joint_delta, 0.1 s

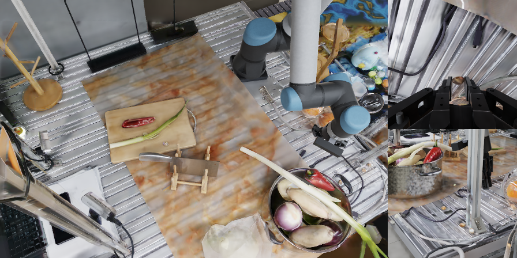R joints -180 -75 124 -127 -80 42, 420 179 64, -19 17 -97, -68 -73 0, 19. Camera 787 -430 1036, -45 11 -89, 17 98 4

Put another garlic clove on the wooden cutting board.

R499498498501499499481
